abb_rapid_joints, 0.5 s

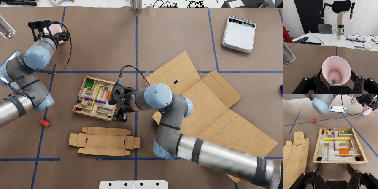R joints 23 -45 66 -35 104 7, 420 78 10, 13 53 -84, 97 -23 0, 88. L joints -44 -127 -51 -150 -66 -68, 789 390 48, 82 14 -56, 17 -99 0, 88. Camera 189 -20 792, 35 -1 -94, -1 -100 1
T_ROB_R: MoveAbsJ [23.4,-44.8,65.8,-34.5,104.3,6.6], vmax, fine, tool0;
T_ROB_R: g_MoveTo 87.6;
T_ROB_L: MoveAbsJ [-43.9,-126.9,-51.1,-150.0,-66.5,-67.6], vmax, fine, tool0;
T_ROB_L: g_MoveTo 87.6;

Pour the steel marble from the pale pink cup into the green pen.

T_ROB_L: MoveAbsJ [-44.0,-126.9,-51.1,-150.0,-66.5,-67.6], vmax, fine, tool0;
T_ROB_L: g_MoveTo 83.2;
